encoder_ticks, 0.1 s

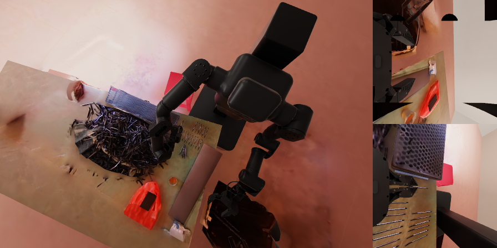R joints -66 -24 125 -44 23 -80 44, 202 -264 19, -62 -13 -77, -20 98 0, 4. L joints -8 10 0 -103 6 47 -11, 599 212 154, 82 -17 -54, -18 -98 3, 108. Camera 341 -132 1186, -16 -8 -98, -47 88 0
1298,1770,3470,1549,2313,1143,2553,4,1961,2157,2047,876,2111,2583,1928,108

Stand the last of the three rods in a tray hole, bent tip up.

1302,1773,3468,1548,2311,1150,2556,0,1961,2157,2047,876,2111,2583,1928,108
